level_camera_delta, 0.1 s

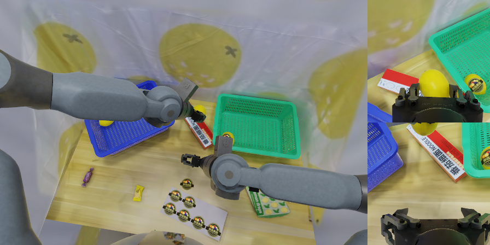R 42 757 237, -24 89 39, 95 30 -8, 102. L 56 694 407, 38 84 40, 73 -1 -68, 56. Camera 863, 0 88 47, 100 0 0

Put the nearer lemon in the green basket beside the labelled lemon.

R512503484497504498501 L538502498498504494459
